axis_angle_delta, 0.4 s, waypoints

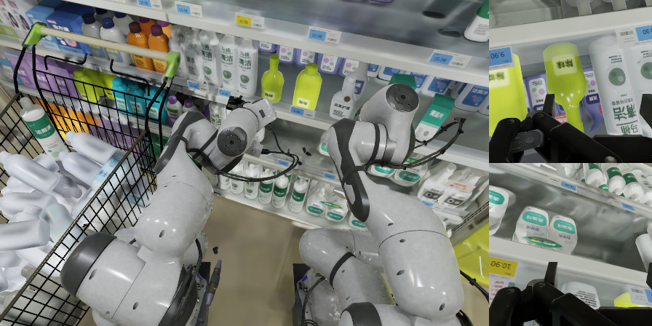R 351 -304 402, 47 -1 -88, 0 100 -1, 88. L 447 1 449, 88 -15 -46, 27 94 20, 88. Camera -311 16 1141, 60 1 -80, 2 -100 0

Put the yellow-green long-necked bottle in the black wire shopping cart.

left position: 8.1 -5.3 -2.8; rotation: -0.93 -0.17 0.32 12.9
